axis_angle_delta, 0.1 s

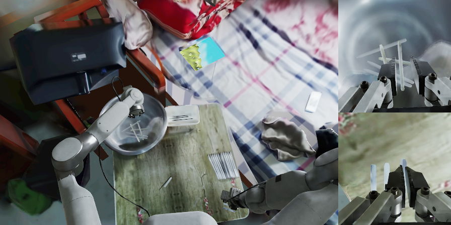R 212 -281 36, 14 15 -98, 93 -35 8, 7. L 654 155 128, 16 5 -99, 27 -96 0, 18. Camera 75 16 1336, 44 -3 -90, -6 -100 0

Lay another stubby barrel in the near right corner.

right position: -0.3 -1.4 -1.7; rotation: -0.20 -0.03 -0.98 1.5; gripper: 0.0
left position: 0.0 0.0 0.0; gripper: 1.9
